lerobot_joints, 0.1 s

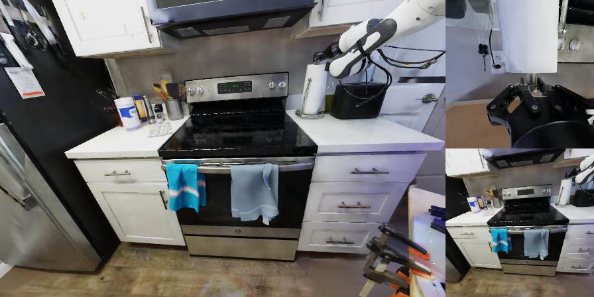R joints -39 27 -8 -95 -12 198 16, 640 -585 339, 71 -65 -26, 68 74 0, 37. Camera 302 570 343, 64 -62 -45, -72 -69 -8
{"j1.pos": -38.7, "j2.pos": 26.9, "j3.pos": -7.6, "j4.pos": -95.3, "j5.pos": -12.3, "j6.pos": 198.0, "j7.pos": 16.3, "grip.pos": 42}

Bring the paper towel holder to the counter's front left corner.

{"j1.pos": -35.0, "j2.pos": 16.9, "j3.pos": -10.0, "j4.pos": -109.2, "j5.pos": -11.4, "j6.pos": 200.2, "j7.pos": 14.6, "grip.pos": 1}
